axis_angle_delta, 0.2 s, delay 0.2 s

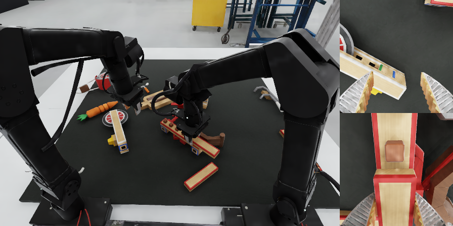R 238 -63 76, 6 -9 -99, 75 -65 10, 31. L 292 157 163, 14 -9 -99, -56 -83 -1, 48. Camera -195 -3 566, 75 4 -66, 4 -100 -1

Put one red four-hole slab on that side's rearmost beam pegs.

right position: 0.1 0.1 0.1; gripper: 4.7
left position: 0.0 0.0 0.0
